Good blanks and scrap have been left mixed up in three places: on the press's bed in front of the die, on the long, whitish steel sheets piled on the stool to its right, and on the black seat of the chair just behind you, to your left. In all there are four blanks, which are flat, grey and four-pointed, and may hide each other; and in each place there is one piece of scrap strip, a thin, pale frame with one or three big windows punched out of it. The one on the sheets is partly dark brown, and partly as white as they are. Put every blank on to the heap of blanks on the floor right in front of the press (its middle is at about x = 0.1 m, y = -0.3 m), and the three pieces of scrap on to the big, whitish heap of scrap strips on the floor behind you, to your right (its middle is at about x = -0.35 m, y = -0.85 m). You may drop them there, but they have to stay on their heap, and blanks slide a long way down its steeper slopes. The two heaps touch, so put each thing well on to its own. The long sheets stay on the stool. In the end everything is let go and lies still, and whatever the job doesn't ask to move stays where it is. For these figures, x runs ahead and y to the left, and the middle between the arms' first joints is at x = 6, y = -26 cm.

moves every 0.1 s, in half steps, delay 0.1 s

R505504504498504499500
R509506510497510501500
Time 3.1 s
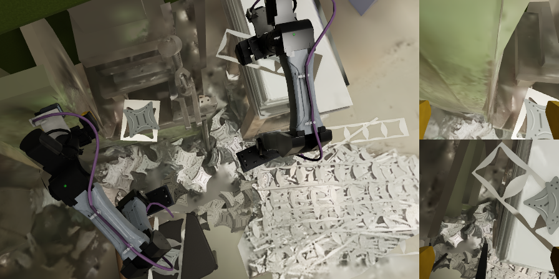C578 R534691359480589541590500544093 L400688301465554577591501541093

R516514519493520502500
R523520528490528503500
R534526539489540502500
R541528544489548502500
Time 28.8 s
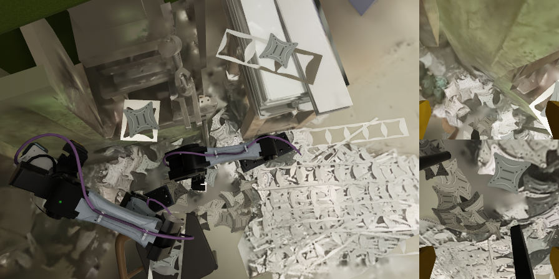C578 R490840273509599493505507600092 L392700274454574549562487578093

R525410508501486486500 L497510463498478484500
R519428505501488487500 L502506473499484487500
R517430511501488487500 L502508473497484486500
R521426519503488486500 L503510471498484484500
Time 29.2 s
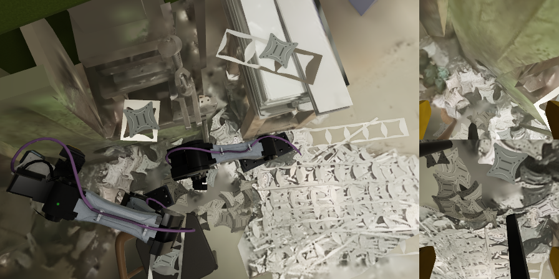C578 R492830274513599494500506600092 L391701270453577544554485583093

R525410525504486484500 L499510463496480483500
R519428522503490486500 L502506473497484486500
R515428527504490484500 L504506474497484486500
R516424530507490483500 L502508468497482486500
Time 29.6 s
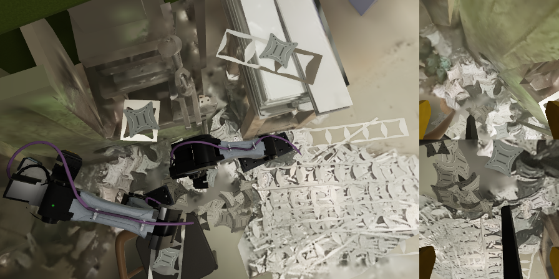C578 R493819275516599496495505600092 L390704266455580539547484587093

R519408533507488481500 L501510460496476483500
R515426527506490485500 L503506469496482488500
R513426528507488483500 L505506470495484485500
R512424530505486481500 L505508465495482485500
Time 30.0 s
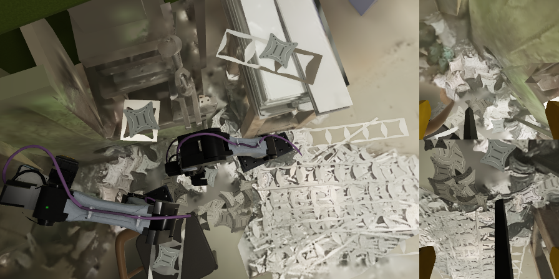C578 R492807278519598499491503600092 L388706262457584534537482591093

R499408530507486481500 L503510458494478483500
R489422524504490489500 L506508468495482485500
R483420521504488491500 L506508468495482485500
R488418521505488487500 L507508466495480485500
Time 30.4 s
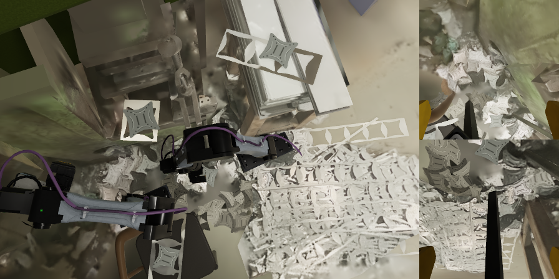C578 R491797281523597502486501599092 L387708257459587528528482594093

R481406522507486488500 L505510459496478483500
R482422519505490491500 L506508468497482486500
R483420517505490493500 L509508467496482483500
R485416516505490491500 L509508465496482483500
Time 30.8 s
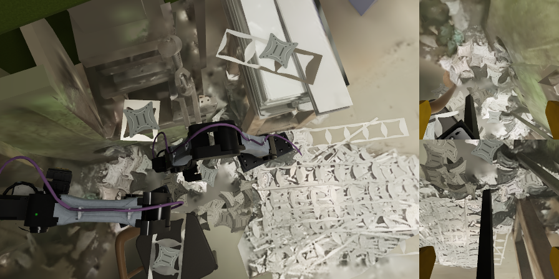C578 R486788283524597506481499598092 L386710252461589523519483597093

R473404515505488493500 L508510458495478481500
R476420512503490497500 L510508468495482485500
R479418509503490499500 L512506468496484483500
R484416509503490499500 L513508466496482483500
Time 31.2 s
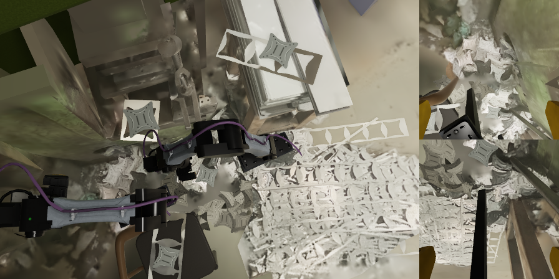C578 R480778283523597509476497597092 L386712247465592518509484598093

R473402504503490503500 L512510458496478481500
R475416503500490504500 L512508468498482484500
R475416503500490506500 L513508466498482484500
R477414504500490506500 L514508465496482481500
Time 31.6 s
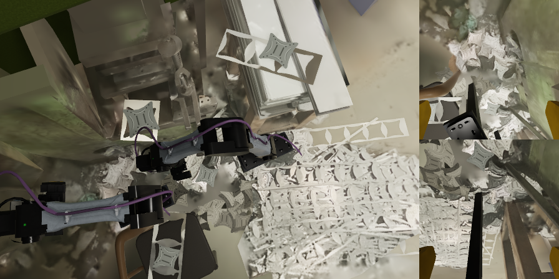C578 R475768283519598510473496596092 L385714242468594514500485599093

R468404500500490511500 L514510458495478479500
R474418501500492511500 L514506469496484481500
R472418513499492513500 L517506468498482484500
R471420525499492514500 L518508464498480482500
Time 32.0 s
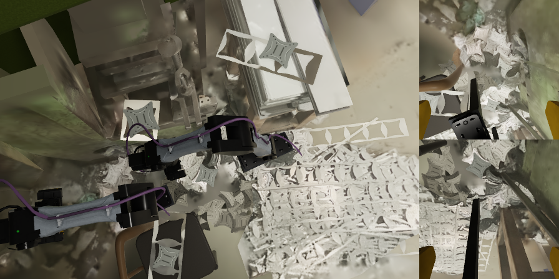C578 R469758283512599510470494595092 L384716237472595510491487599093

R459410533497492518500 L517510457497476480500
R467424530496494516500 L516508470498482482500
R461434541496496516500 L517506468498482482500
R456446547497494514500 L520506465496480481500
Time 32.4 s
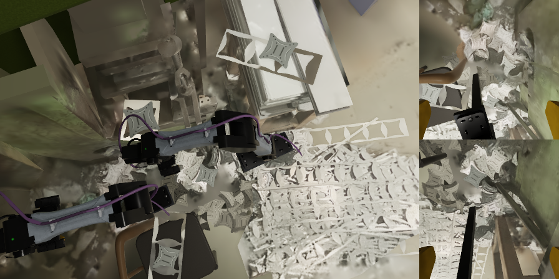C578 R463750286504600509469493595092 L384718231476597507481489598093

R443448557494496515500 L519510456498478478500
R455460545496496511500 L519508469499482480500
R455478545495494507500 L520508469499482480500
R455496545493494502500 L522506466499480480500
